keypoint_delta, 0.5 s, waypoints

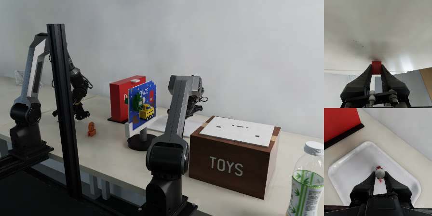R 92 449 1218, -20 76 62, 95 0 31, 27. L -482 464 1251, -56 76 33, -49 1 -87, 24. Camera 491, 0 31 95, 100 0 0

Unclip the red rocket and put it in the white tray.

R500500500511500503489500496 L500506500513501521491502479
